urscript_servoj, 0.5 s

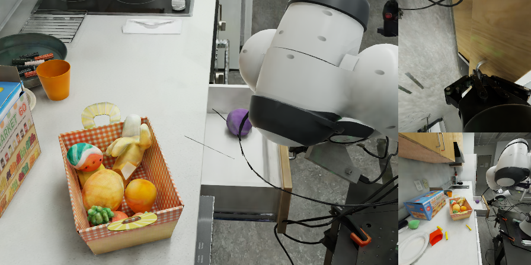R joints 30 58 -59 -150 150 124 -65, 336 -333 84, 57 -30 -76, 82 23 53, 9. Camera 216 692 959, 27 -73 -63, -94 -34 0
servoj([0.5294, 1.0051, -1.0373, -2.6210, 2.6178, 2.1583, -1.1388])
rq_move(230)

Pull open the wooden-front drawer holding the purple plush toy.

servoj([0.4740, 1.0162, -1.0630, -2.6849, 2.5989, 2.0711, -1.2205])
rq_move(254)
